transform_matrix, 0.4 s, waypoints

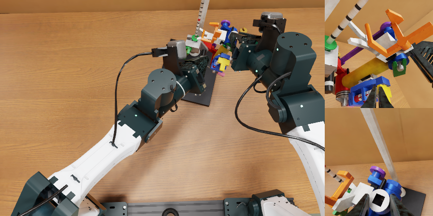R 401 -149 360, 87 32 -37, 20 -93 -32, 23. L 363 -76 315, 70 -70 -14, -43 -56 71, 4. Camera 34 43 928, 32 -1 -95, -3 -100 0
right matrix: 0.447 0.197 0.873 0.401 -0.209 -0.925 0.316 -0.149 0.870 -0.324 -0.372 0.360; gripper: 0.023
left matrix: 0.576 -0.428 0.696 0.363 0.433 -0.562 -0.704 -0.076 0.693 0.707 -0.138 0.315; gripper: 0.004

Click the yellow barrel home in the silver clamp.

right matrix: 0.484 0.181 0.856 0.409 -0.084 -0.964 0.252 -0.148 0.871 -0.194 -0.451 0.343; gripper: 0.000
left matrix: 0.710 -0.238 0.663 0.364 0.582 -0.331 -0.743 -0.074 0.396 0.913 -0.097 0.354; gripper: 0.003
